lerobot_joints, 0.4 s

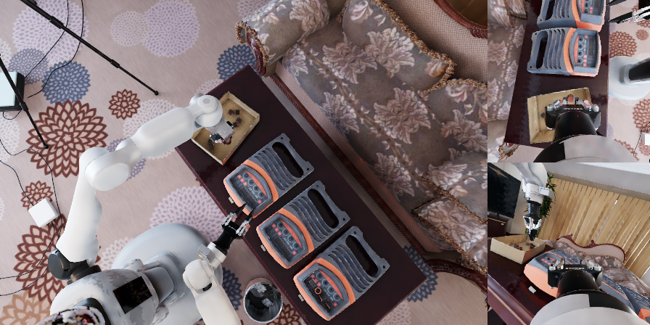R joints 13 53 -60 123 73 -23 63, 567 39 168, 92 35 -16, 38 -85 37, 39. L joints 118 68 -47 -53 -75 4 71, 642 303 121, 10 -18 -98, -99 -16 -7, 20. Camera 500 -24 1447, 11 16 -98, 84 -55 0
{"right_j1.pos": 12.5, "right_j2.pos": 52.9, "right_j3.pos": -59.8, "right_j4.pos": 123.2, "right_j5.pos": 73.2, "right_j6.pos": -22.8, "right_j7.pos": 62.8, "right_grip.pos": 38, "left_j1.pos": 117.6, "left_j2.pos": 67.5, "left_j3.pos": -46.6, "left_j4.pos": -52.8, "left_j5.pos": -74.6, "left_j6.pos": 3.6, "left_j7.pos": 70.9, "left_grip.pos": 19}

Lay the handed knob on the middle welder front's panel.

{"right_j1.pos": 12.9, "right_j2.pos": 66.2, "right_j3.pos": -63.7, "right_j4.pos": 115.8, "right_j5.pos": 66.5, "right_j6.pos": -24.2, "right_j7.pos": 64.3, "right_grip.pos": 39, "left_j1.pos": 105.3, "left_j2.pos": 61.8, "left_j3.pos": -52.4, "left_j4.pos": -76.8, "left_j5.pos": -91.0, "left_j6.pos": 22.2, "left_j7.pos": 51.2, "left_grip.pos": 9}
